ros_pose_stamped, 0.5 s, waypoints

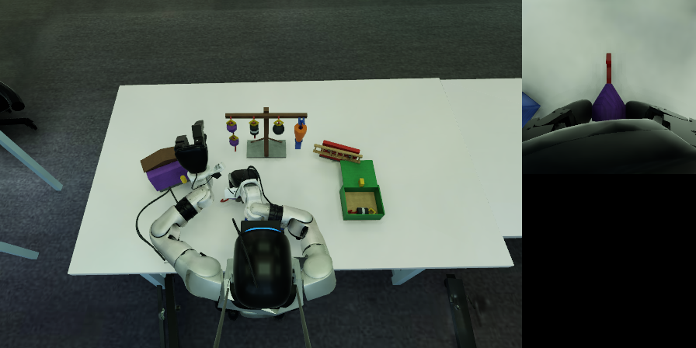R 311 89 49, -21 38 -90, 89 45 -2, 30, tips -29 68 128, -29 105 124, -56 44 53. L 411 170 281, 98 -18 -8, 7 -7 99, 47, tips 27 55 123, 31 114 125, 53 41 49. Camera -126 -10 995, 48 1 -88, 0 -100 -2
right_pose: {position: {x: 0.3108, y: 0.0892, z: 0.0494}, orientation: {x: -0.513, y: -0.829, z: -0.110, w: 0.194}}
right_gripper: {position: 0.0295}
right_thumb: {thumb_x: -0.0288, thumb_y: 0.0681, thumb_z: 0.1284}
right_index: {index_x: -0.0294, index_y: 0.1052, index_z: 0.1235}
right_middle: {middle_x: -0.0561, middle_y: 0.0438, middle_z: 0.0531}
left_pose: {position: {x: 0.4105, y: 0.1697, z: 0.2810}, orientation: {x: 0.580, y: 0.454, z: 0.448, w: 0.507}}
left_gripper: {position: 0.0468}
left_thumb: {thumb_x: 0.0266, thumb_y: 0.0549, thumb_z: 0.1231}
left_index: {index_x: 0.0312, index_y: 0.1137, index_z: 0.1251}
left_middle: {middle_x: 0.0528, middle_y: 0.0405, middle_z: 0.0487}

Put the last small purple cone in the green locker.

right_pose: {position: {x: 0.3123, y: 0.0882, z: 0.0521}, orientation: {x: -0.515, y: -0.828, z: -0.112, w: 0.191}}
right_gripper: {position: 0.0178}
right_thumb: {thumb_x: -0.0289, thumb_y: 0.0680, thumb_z: 0.1285}
right_index: {index_x: -0.0295, index_y: 0.1054, index_z: 0.1235}
left_pose: {position: {x: 0.4105, y: 0.1698, z: 0.2811}, orientation: {x: 0.580, y: 0.455, z: 0.448, w: 0.506}}
left_gripper: {position: 0.0448}
left_thumb: {thumb_x: 0.0267, thumb_y: 0.0544, thumb_z: 0.1232}
left_index: {index_x: 0.0312, index_y: 0.1139, index_z: 0.1251}
